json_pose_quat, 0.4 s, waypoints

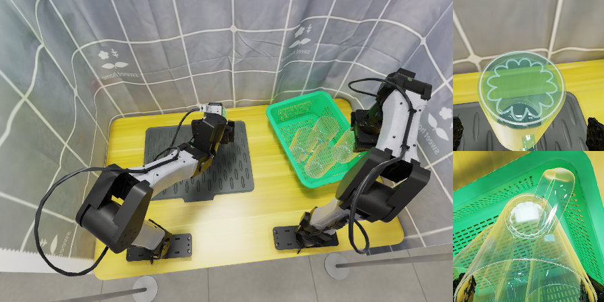R 251 -396 188, 8 -7 -99, -98 16 -9, 74. L 373 31 143, 84 -16 -51, -15 -99 6, 89. Camera -93 28 839, 45 -3 -89, -7 -100 0
{"right": {"position": [0.251, -0.396, 0.188], "rotation": [0.008, -0.647, 0.760, -0.052], "gripper": 0.074}, "left": {"position": [0.373, 0.031, 0.143], "rotation": [0.065, 0.868, -0.052, 0.490], "gripper": 0.089}}

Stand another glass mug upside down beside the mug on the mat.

{"right": {"position": [0.240, -0.375, 0.293], "rotation": [0.020, -0.751, 0.612, -0.245], "gripper": 0.060}, "left": {"position": [0.325, 0.055, 0.176], "rotation": [0.258, 0.909, 0.151, 0.289]}}
